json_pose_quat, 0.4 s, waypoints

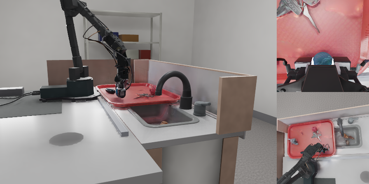R 151 -107 40, 0 1 -100, -5 -100 -1, 31. Camera -30 -948 221, 28 94 -20, 96 -29 1
{"arm": {"position": [0.151, -0.107, 0.040], "rotation": [0.003, -1.000, 0.026, 0.000], "gripper": 0.031}}

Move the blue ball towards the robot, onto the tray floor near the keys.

{"arm": {"position": [0.148, -0.107, 0.026], "rotation": [0.005, -1.000, 0.025, 0.002], "gripper": 0.028}}
